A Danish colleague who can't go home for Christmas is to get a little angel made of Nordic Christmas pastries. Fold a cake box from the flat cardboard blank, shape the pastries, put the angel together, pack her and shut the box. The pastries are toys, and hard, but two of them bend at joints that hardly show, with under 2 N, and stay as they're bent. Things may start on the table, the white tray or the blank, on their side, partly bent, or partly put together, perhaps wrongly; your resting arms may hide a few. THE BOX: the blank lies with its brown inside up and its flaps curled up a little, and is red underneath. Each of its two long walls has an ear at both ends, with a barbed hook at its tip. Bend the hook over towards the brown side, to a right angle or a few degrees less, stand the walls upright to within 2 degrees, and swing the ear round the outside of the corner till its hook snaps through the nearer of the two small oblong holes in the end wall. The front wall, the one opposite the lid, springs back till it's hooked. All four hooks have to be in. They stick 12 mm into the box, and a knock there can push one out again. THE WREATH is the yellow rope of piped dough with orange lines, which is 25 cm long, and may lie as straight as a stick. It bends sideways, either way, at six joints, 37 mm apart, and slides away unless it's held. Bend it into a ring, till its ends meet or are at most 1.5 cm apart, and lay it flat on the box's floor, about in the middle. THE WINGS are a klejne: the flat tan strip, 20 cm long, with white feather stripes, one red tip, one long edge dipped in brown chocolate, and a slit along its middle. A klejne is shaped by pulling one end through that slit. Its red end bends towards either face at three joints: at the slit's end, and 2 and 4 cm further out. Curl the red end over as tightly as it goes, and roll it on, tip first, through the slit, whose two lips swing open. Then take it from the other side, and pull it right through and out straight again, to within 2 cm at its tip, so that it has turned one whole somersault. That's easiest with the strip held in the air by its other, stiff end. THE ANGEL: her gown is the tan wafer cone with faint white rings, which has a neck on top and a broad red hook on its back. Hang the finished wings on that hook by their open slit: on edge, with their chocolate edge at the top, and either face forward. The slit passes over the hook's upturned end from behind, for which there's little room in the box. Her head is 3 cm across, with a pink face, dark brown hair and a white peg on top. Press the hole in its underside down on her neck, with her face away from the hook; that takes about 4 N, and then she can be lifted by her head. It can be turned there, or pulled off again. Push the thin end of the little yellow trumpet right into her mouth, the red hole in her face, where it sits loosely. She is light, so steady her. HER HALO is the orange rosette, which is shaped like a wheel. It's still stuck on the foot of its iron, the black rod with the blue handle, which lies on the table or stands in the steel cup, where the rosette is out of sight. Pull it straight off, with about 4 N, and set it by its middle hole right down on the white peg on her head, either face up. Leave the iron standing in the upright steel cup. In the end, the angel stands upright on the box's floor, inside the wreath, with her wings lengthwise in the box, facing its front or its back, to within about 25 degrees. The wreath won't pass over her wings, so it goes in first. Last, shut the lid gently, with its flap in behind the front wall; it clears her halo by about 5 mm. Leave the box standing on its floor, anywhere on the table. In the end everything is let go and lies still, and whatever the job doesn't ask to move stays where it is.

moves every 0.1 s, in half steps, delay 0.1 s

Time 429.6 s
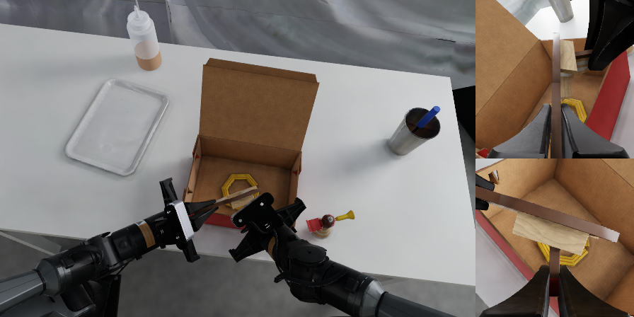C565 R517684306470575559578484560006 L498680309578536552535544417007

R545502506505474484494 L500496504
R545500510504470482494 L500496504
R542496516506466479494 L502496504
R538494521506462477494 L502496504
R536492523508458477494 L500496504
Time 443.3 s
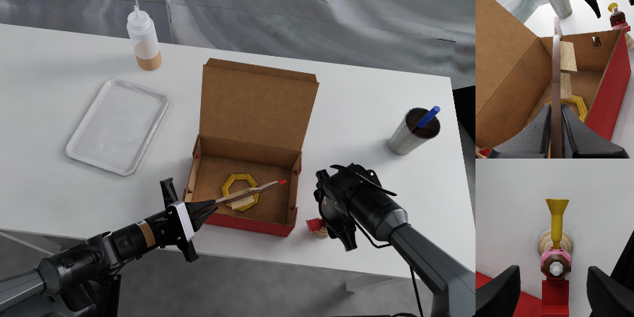C565 R561695307516599505528500404053 L498681309577537551533546418007

R500526502 L504490502495498492494
R498520504 L504488502495498492494
R498518504 L504490502495498492494
R500520504 L504490502495498492494
R501520506 L504490502495498492494
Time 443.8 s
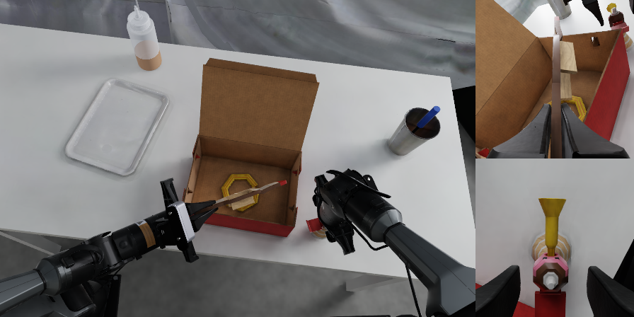C565 R561699307516599505529500404053 L498681309577537551532546417007

R503520506 L504488504495496492494
R502516504 L504488504495496492494
R502510504 L502490504497498492494
R500504504 L502490504495498492494
R500502504 L504490502495498492494
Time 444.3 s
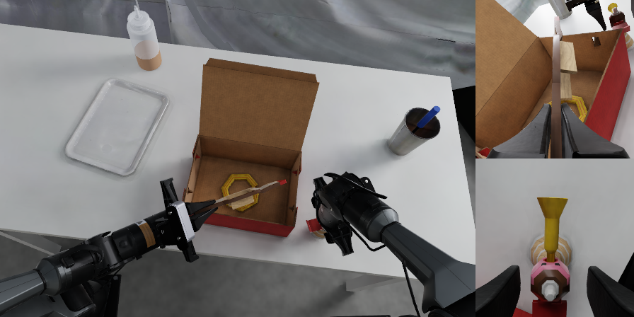C565 R562701307516599505529500404053 L498681310577537551533546418007

R500502504 L504488502495498492494
R500502504 L504488502495498492494
R500502504 L504488502495496492494
R500502504 L504488502495496492494
R500502504 L502488504497496492494
L504488502497498492494
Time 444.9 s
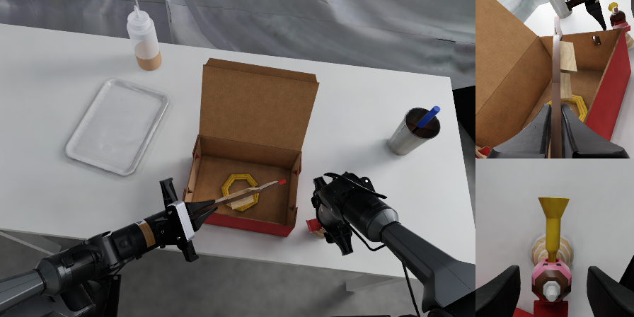C565 R562702307515599506529501404053 L497681310577538552533546418007

L504488502497498492494
L504488502495498492494
L506488501495498492494
L506488501495498492494
R500500500500500500460 L519486486493494489494
R500500500500500500460 L522488478491492489494
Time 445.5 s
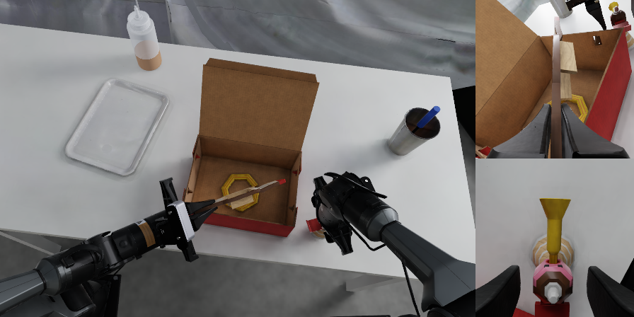C565 R562702308515599506529501404046 L498681309577537552533546418007

R500500500500500500461 L533486465491490489494
R500500500500500500473 L526490474489488489494
R500500500500500500473 L529488469489486489494
R500500500500500500473 L541484462484478483494
L554482451480472482494
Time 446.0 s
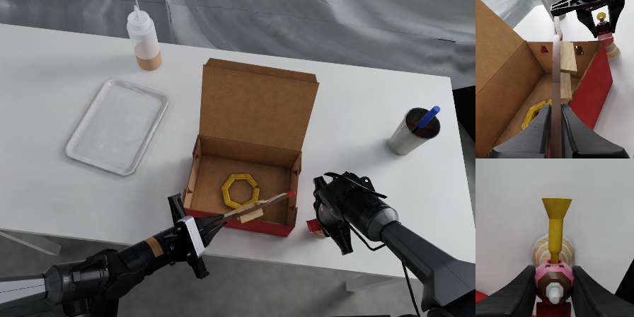C565 R562702308515599506529501404027 L503681301577538552536541416007

L541484466480472484494
L529486487478468482494
L526488500476468480494
L514486525476466478494
L502486544474466478494
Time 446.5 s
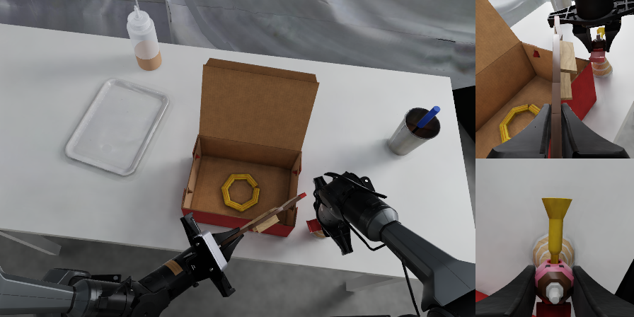C565 R562702308515599506529501404027 L511680296570539560553528420007

L496488547478474482494
L494490541485480485494
R500478500 L500494522489490489494
R500456500 L505494510491494491494
R502450500 L508492503493498491494
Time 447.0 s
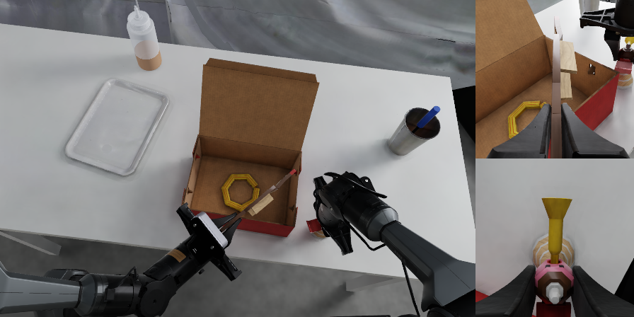C565 R562701308516599505529501404027 L509679303564540566565518426007

R500450500 L508492499495498490494
R498466498 L508490499495498490494
R496478498 L508492499495498492494
R496486498 L506492501495498492494
R496486498 L508492499497498492494
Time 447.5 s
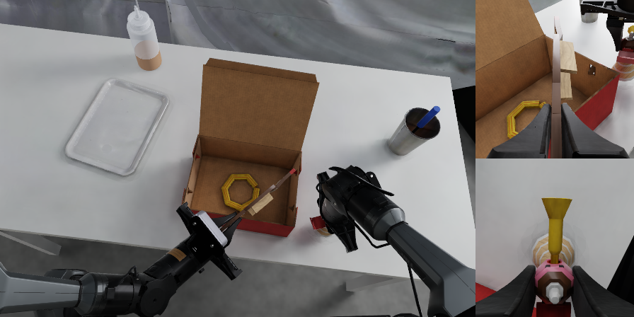C565 R562696308517598505528500404028 L509680303564540566565517426007

R496486498 L508492499497498492494
R496486498 L508492501495498492494
R492458503513490507490 L506490501497498492494
R488428505523484512490 L506492501497498494494
R488432505521484512490 L508492501497498494494
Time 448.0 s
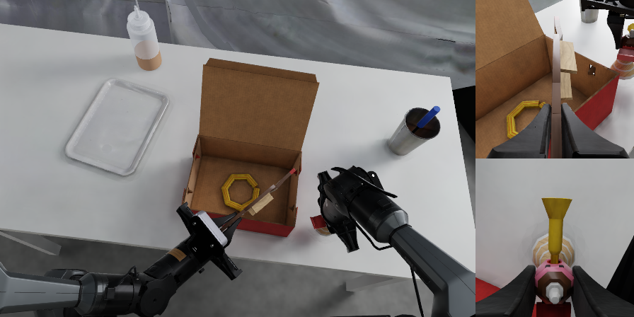C565 R562691308514598511531506405027 L509679303564540566565517426007

R486428503523480512490 L508492499497498494494
R482420504527476512490 L506492499497498492494
R484432503523480510490 L506490501497498492494
R480426506525478510490 L506492501497498492494
R477422508527474510490 L506492501497498494494
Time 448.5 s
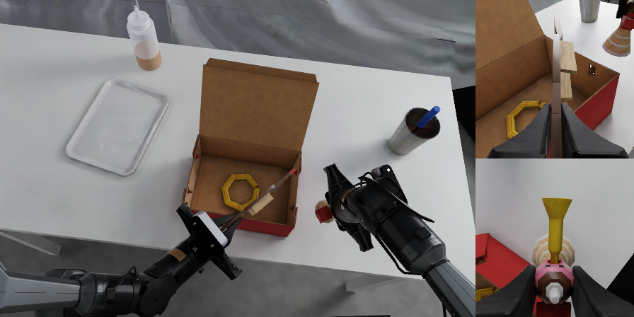C565 R560679309506596526540522411027 L509679303564540566565517426007

R478432506523476508490 L506492501495498494494
R475428508525472506490 L506492501497498494494
R471420509527470506490 L506492501495498492494
R474432506522474504490 L506492501495498492494
R470428507522470504490 L506492501495498492494
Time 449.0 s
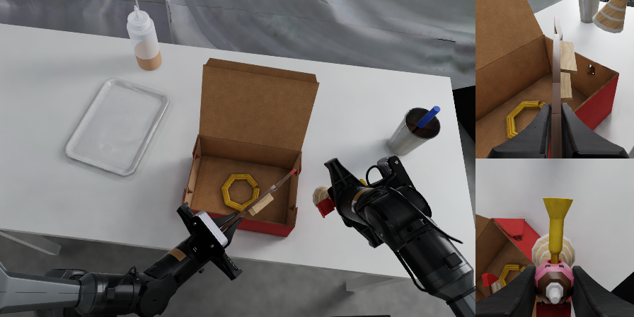C565 R557666311497591541553536423027 L509679303564540566565517426007

R465422509524466502490 L506492499497498492494
R468436507520472502490 L506492499497498492494
R463432507522468500490 L506490499497498492494
R459430510524464498490 L506492501497498492494
R449422513526456496490 L506492501497498492494
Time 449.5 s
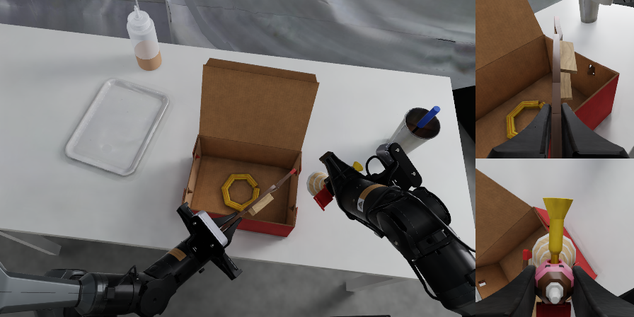C565 R552655313488586550566545439027 L509680303564540566565517426007

R443420513526454494490 L506492501497498492494
R439430515523452490490 L504492502497498494494
R435442516521452488490 L504492502495498494494
R435460518517452484490 L504492502497498494494
R433468518517452482490 L504494502495498494494
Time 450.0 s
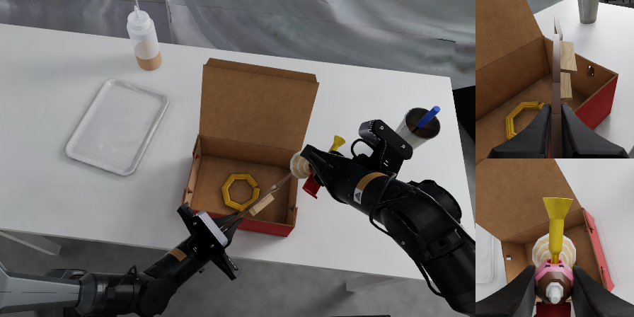C565 R541642316477579557583547469027 L509679303564540565565517426007

R431478518514452481490 L504492502495496492494
R429484518512452481490 L504492502495496492494
R429496518510452479490 L506492501495496492494
R431504516510454479490 L504492502497496492494
R433518516508454477490 L504492502497498494494
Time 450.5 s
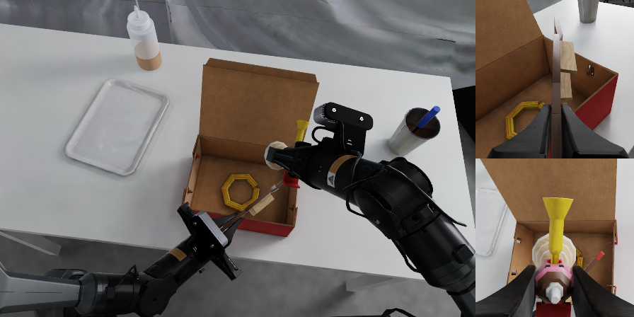C565 R528640320470579553594533502027 L509679303564540565565517426007

R435524516506454477490 L504492502497496494494
R437534516504454476490 L504492502497496494494
R437542516504454476490 L504492502495496492494
R441552513502456476490 L504490502497496492494
R445558513500456476490 L506490501497496492494
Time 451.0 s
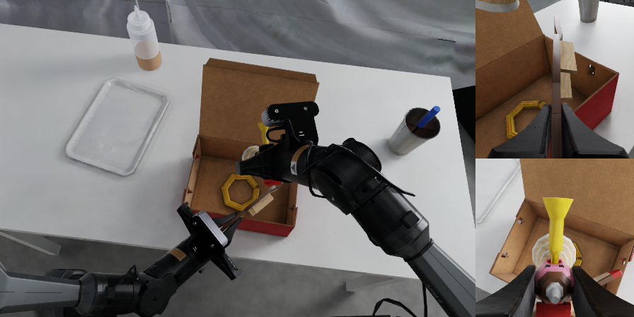C565 R519649322471585545595517528027 L509680303564540565565517426007

R449564513498458476490 L506490501497498492494
R453570510496458478490 L504490502497498492494
R463548507497470486490 L504490504497496492494
R468544507497474488490 L506492501497496492494
R470540507497476490490 L506490501497498492494
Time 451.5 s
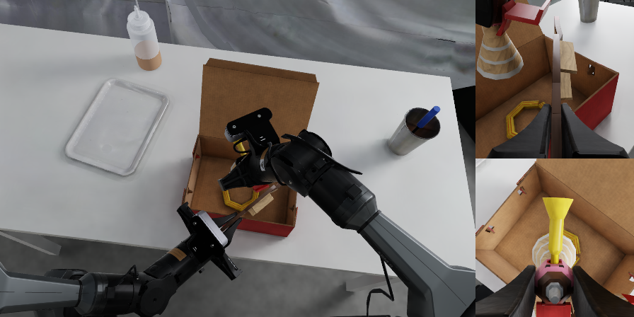C565 R513664324478592533587503550027 L509680303564540565565517426007

R472542506497476490490 L504490502497496492494
R474536504497480492490 L504490502497496492494
R476528502500484496490 L504490504497496492494
R478520502500486498490 L504490502497498492494
R480516504500488500490 L506490501497498492494
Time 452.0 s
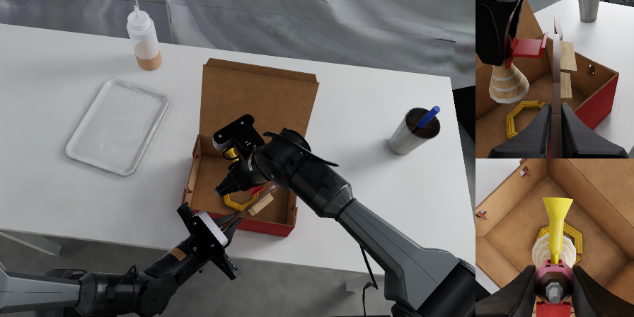C565 R511673324482595526580498560027 L509680303564540565565517426007

R482514504500490500490 L506492501497496492494
R480512502500492500490 L506490501497498492494
R480512502500492500490 L504490502497496492494
R480510504500492500490 L504492502497496492494
R482506504502492502490 L506490501497498492494
